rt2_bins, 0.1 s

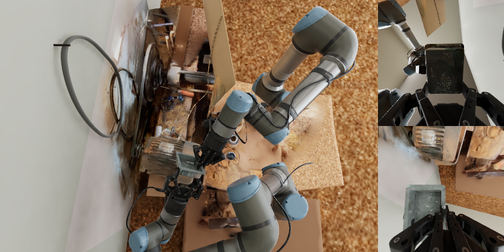R 445 119 523, 34 65 -69, -93 12 -34, 8. L 484 142 563, -30 -81 50, 93 -14 33, 80. Camera 487 198 1403, 2 -26 -97, -100 -7 0

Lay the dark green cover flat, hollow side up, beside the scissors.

0 128 128 129 129 128 128 255 128 128 128 128 128 128 0
